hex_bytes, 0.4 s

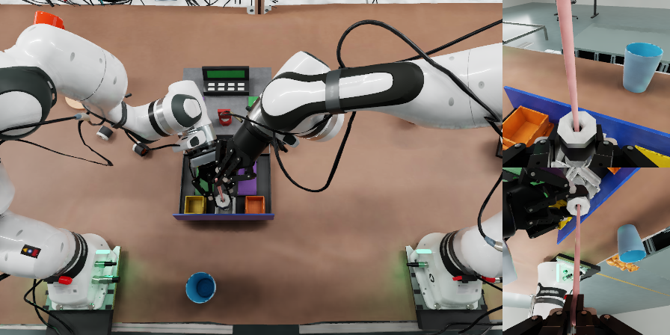R -86 757 255, -59 64 -49, 63 -1 -77, 7. L -91 939 252, 30 49 -82, -94 1 -34, 40. Camera 1033, -1 93 36, 100 1 0

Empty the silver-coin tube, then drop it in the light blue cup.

741803664800800800FFF80A7F77FF80280E803FE7
